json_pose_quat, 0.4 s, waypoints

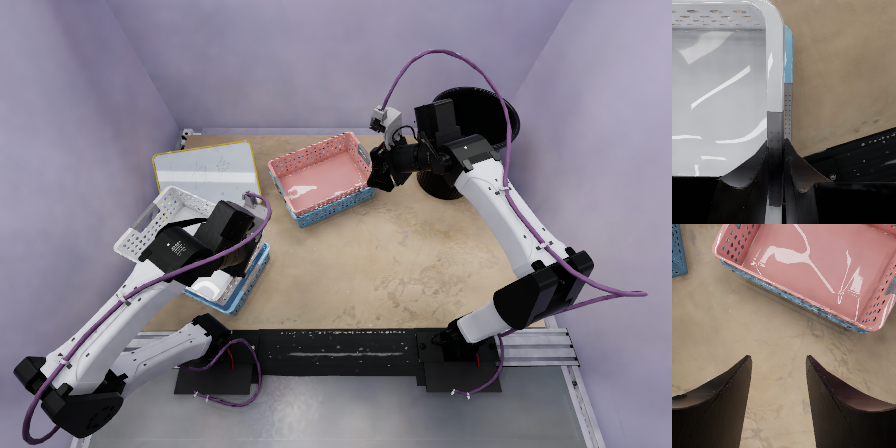R 347 -88 268, 41 68 -61, 81 -58 -11, 45. L 165 222 180, 47 -9 -88, -42 -90 -13, 11. Camera -110 10 857, 48 -1 -87, 0 -100 0
{"right": {"position": [0.347, -0.088, 0.268], "rotation": [0.245, -0.809, -0.387, -0.368], "gripper": 0.045}, "left": {"position": [0.165, 0.222, 0.180], "rotation": [0.013, -0.943, 0.227, -0.245], "gripper": 0.011}}

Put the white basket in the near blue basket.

{"right": {"position": [0.347, -0.087, 0.268], "gripper": 0.044}, "left": {"position": [0.163, 0.224, 0.144], "rotation": [0.009, -0.941, 0.229, -0.249], "gripper": 0.000}}
